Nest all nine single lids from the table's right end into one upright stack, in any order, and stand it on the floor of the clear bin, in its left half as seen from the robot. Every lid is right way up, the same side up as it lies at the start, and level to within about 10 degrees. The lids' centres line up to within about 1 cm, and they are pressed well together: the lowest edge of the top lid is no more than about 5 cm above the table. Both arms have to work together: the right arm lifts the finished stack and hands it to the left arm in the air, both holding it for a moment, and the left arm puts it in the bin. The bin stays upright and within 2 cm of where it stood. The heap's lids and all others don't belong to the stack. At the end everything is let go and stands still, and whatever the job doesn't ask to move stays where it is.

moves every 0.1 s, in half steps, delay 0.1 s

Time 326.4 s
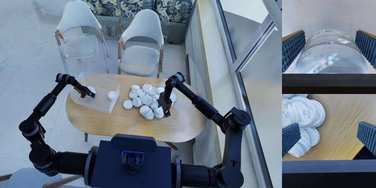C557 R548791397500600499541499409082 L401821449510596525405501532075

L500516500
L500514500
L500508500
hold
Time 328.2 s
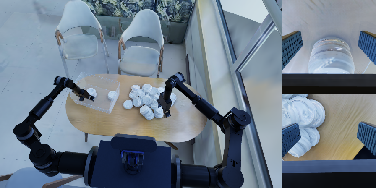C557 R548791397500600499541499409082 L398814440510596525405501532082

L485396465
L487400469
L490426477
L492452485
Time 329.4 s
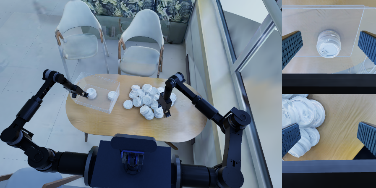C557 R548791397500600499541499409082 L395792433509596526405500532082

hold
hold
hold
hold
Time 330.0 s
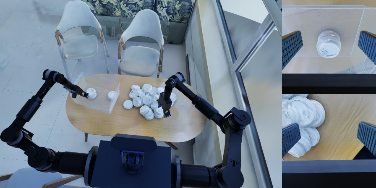C557 R548791397500600499541499409082 L395792433509596526405500532082

done
